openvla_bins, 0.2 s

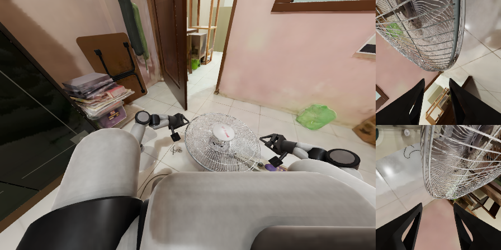R 421 92 578, -35 -8 93, -74 -59 -33, 55. L -16 -12 637, 69 8 72, -71 30 64, 43. Base. Camera 729, 0 -69 -73

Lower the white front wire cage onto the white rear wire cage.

138 124 113 129 127 128 180 115 125 119 124 129 127 152 128 128 128
